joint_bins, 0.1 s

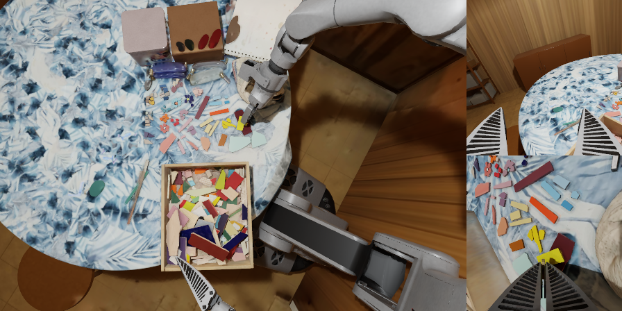R joints 22 -53 -142 -66 139 -44 18, 495 -257 44, 12 53 -84, -19 -81 -55, 4. L joints 85 -4 21 -167 91 71 -70, 471 227 392, 93 -1 -37, -13 -95 -30, 119. Camera 429 -25 954, 5 -11 -99, -90 -44 0

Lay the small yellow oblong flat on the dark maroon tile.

128 128 128 128 128 128 128 0 128 128 128 128 128 128 128 253
